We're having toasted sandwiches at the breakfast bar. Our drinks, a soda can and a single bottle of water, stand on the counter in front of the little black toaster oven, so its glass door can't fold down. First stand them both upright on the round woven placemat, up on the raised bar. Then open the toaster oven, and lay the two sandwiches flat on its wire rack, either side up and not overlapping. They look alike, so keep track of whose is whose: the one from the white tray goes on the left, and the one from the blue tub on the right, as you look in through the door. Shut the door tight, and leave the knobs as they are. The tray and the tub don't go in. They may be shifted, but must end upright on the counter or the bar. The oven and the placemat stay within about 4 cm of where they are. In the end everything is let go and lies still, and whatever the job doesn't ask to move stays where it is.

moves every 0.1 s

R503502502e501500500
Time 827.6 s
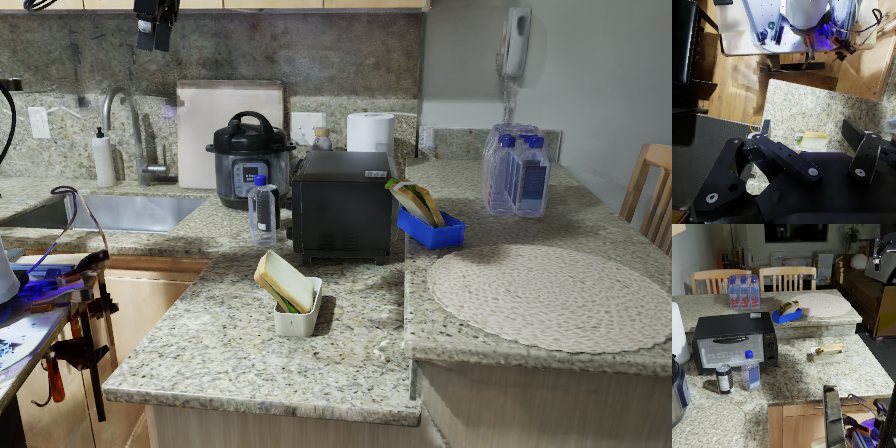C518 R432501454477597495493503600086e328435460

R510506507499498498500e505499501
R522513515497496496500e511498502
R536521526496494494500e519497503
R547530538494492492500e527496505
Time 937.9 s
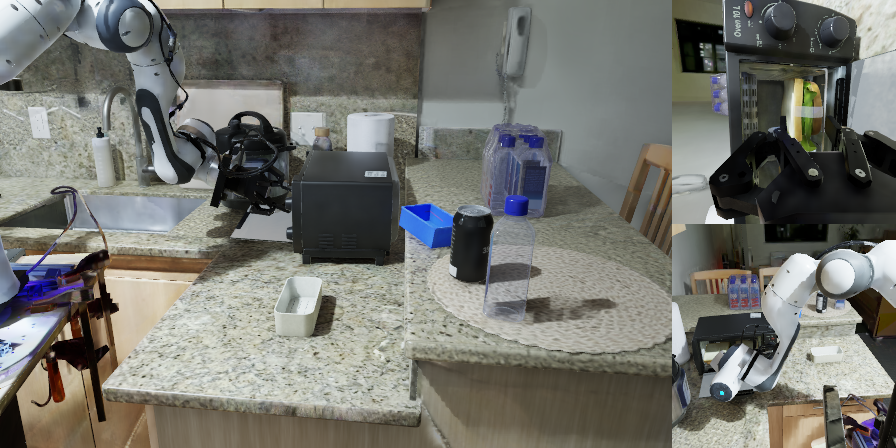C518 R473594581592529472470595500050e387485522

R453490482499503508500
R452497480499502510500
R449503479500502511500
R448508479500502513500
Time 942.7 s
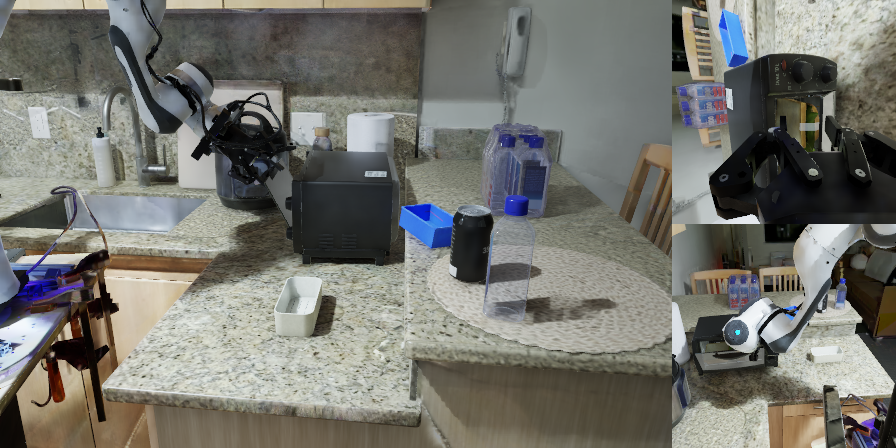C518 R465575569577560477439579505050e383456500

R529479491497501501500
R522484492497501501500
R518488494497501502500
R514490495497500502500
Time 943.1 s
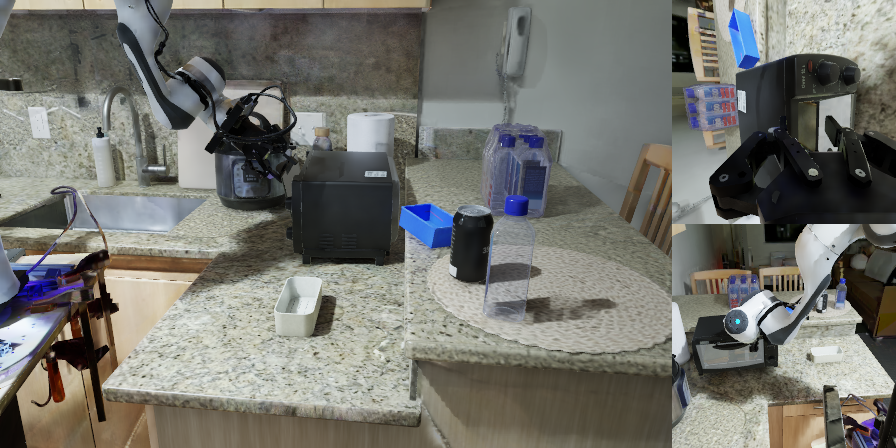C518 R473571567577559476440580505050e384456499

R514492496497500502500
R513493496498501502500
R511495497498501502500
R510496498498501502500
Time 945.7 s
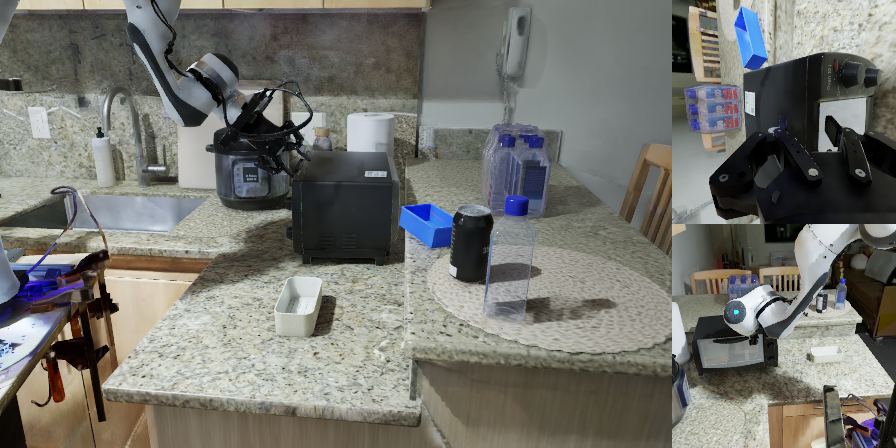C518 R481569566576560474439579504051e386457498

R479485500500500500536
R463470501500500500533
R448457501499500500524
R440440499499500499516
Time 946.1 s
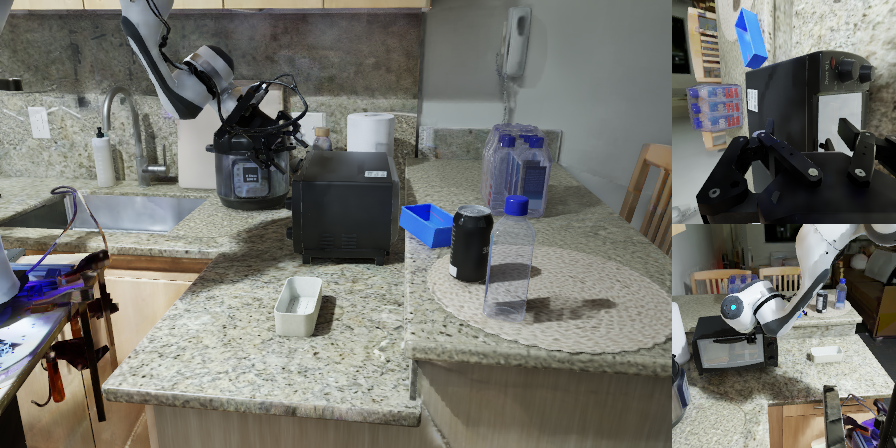C518 R476564569575562475438578506082e383454497

R449450495498499499507
R452445491
R464463486
R472477486
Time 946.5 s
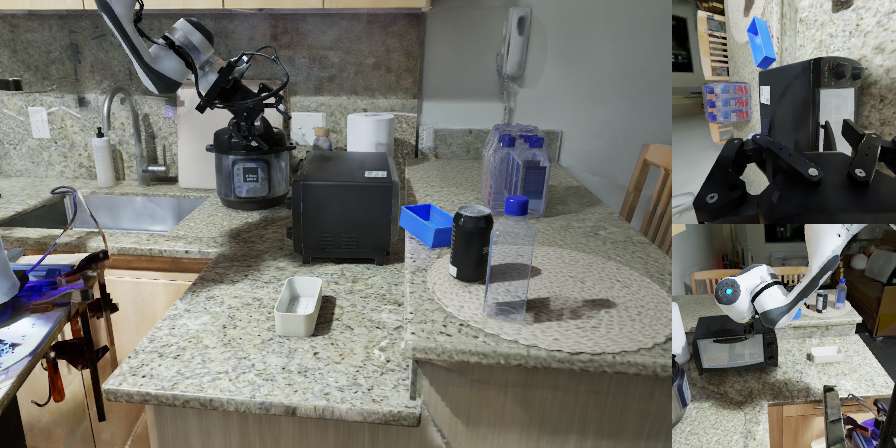C518 R467550570575561476438578505086e374447493

R478490486
R481497488
R483499490
R484498491
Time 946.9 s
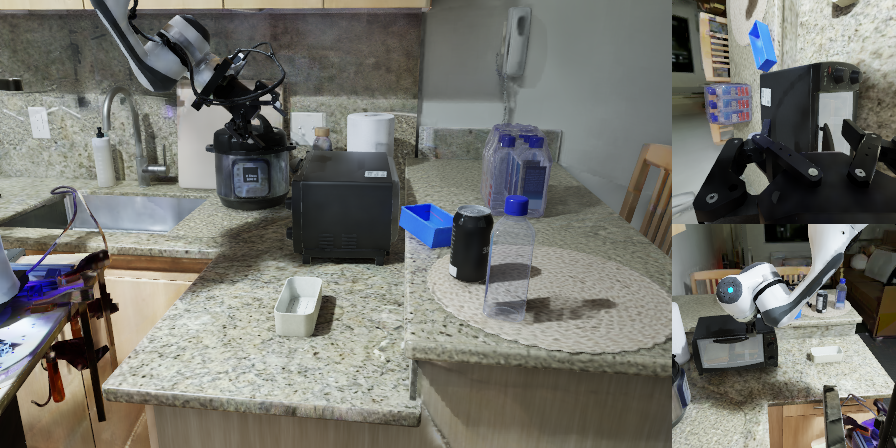C518 R465549569575561475438578504086e372446492

R485496493
R489495495
R494496497
R498498499
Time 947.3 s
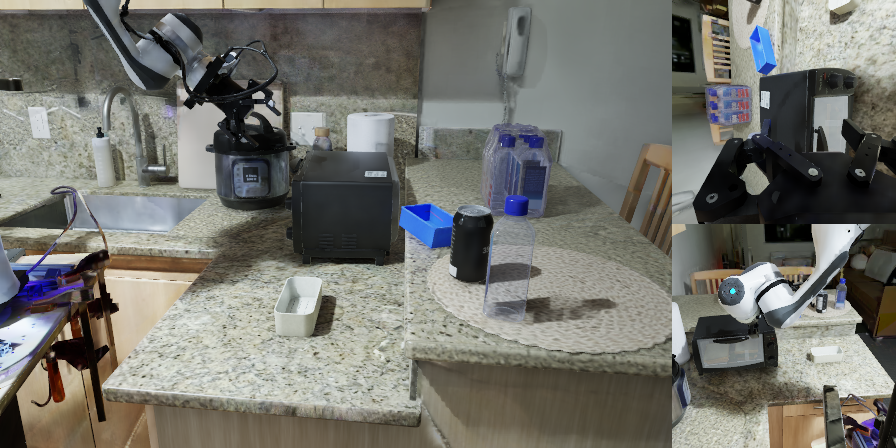C518 R462548567576560474438579503086e370444491

hold
R501502501
R501502502
R502502502
R502502502
R502502502
R502502502
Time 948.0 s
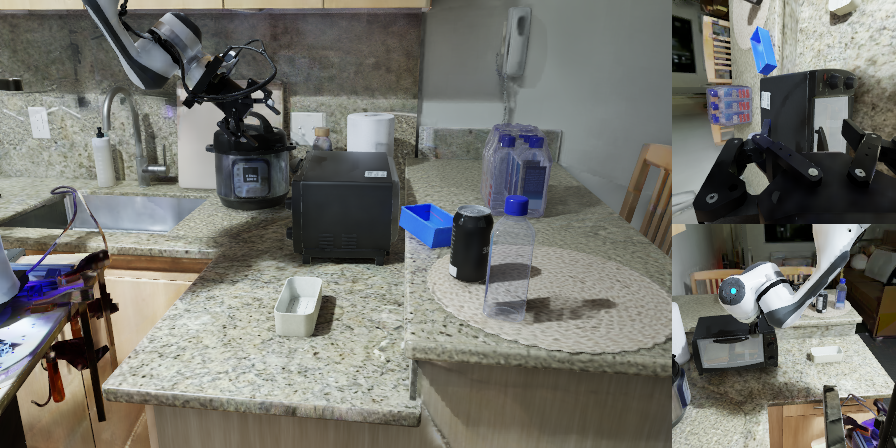C518 R462547567576560474438579503086e370444490

R502502502
R502502502
R502502502
R502502502
R502501502
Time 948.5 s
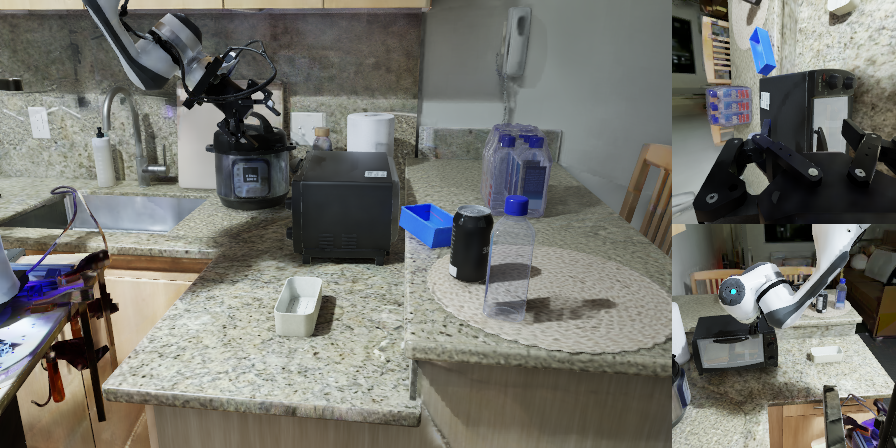C518 R462548567575560474438579503086e370444491

R502500502
R501499502
hold
hold
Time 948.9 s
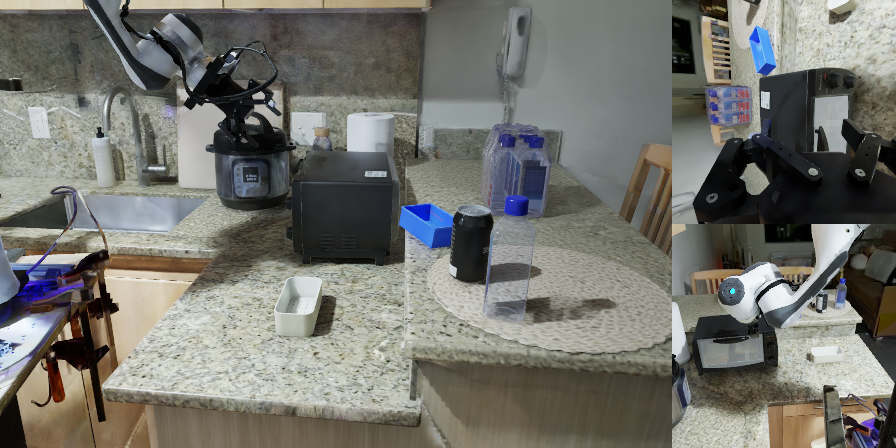C518 R462548567575561474438579504086e370445491

hold
hold
hold
hold
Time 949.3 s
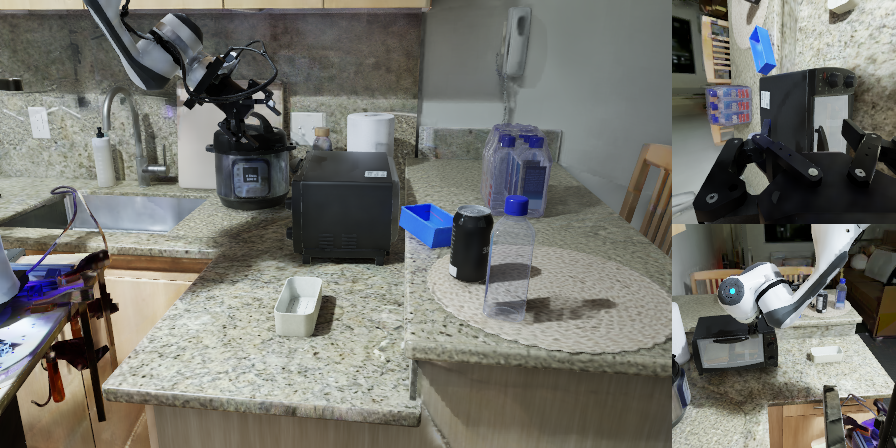C518 R462548567575561474438579504086e370445491

done
